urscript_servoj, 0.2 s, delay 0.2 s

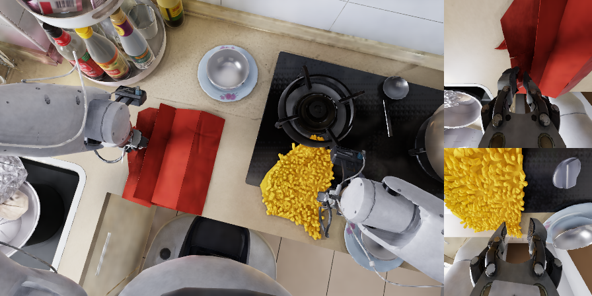R joints -142 32 132 -130 42 57 38, 283 -231 62, 3 -1 -100, 0 -100 1, 45. L joints 123 63 -93 -121 -69 14 -20, 306 292 57, 0 -1 -100, 3 -100 1, 8. Camera 230 40 807, 16 4 -99, 24 -97 0
servoj([-2.4832, 0.5540, 2.3122, -2.2630, 0.7262, 1.0002, 0.6607]) # right
rq_move(160) # right
servoj([2.1448, 1.0911, -1.6304, -2.1152, -1.1984, 0.2528, -0.3577]) # left
rq_move(237) # left

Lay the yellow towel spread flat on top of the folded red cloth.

rq_move(157) # right
servoj([2.1714, 1.0856, -1.6240, -2.1034, -1.1882, 0.2463, -0.3406]) # left
rq_move(255) # left
